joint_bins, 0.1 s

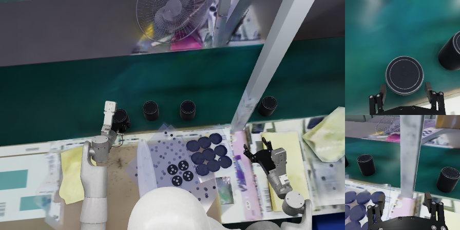R joints -43 13 31 -122 21 11 33, 360 -335 175, 93 25 -27, 26 -96 3, 71. L joints -12 13 9 -93 -10 57 -7, 551 211 68, 69 -15 -71, -20 -98 1, 71. Camera 33 -3 1293, 40 -2 -92, -9 -100 -2

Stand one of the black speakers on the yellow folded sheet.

128 128 128 128 128 128 128 255 125 127 129 133 128 127 128 255
